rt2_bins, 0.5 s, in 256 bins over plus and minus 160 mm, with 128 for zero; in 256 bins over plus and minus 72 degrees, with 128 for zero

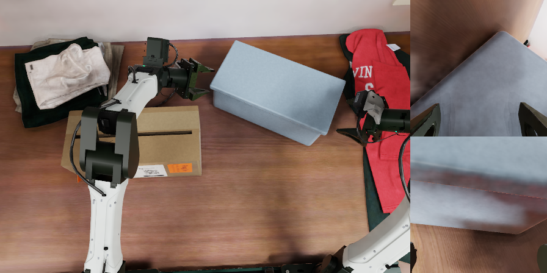R 400 -364 88, 42 67 -62, 90 -42 15, 85. L 552 8 62, 21 -84 -50, 64 -27 72, 64. Camera 71 20 798, 38 1 -93, -4 -100 -2

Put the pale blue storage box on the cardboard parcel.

0 135 148 130 129 128 126 0 124 104 131 127 128 123 61
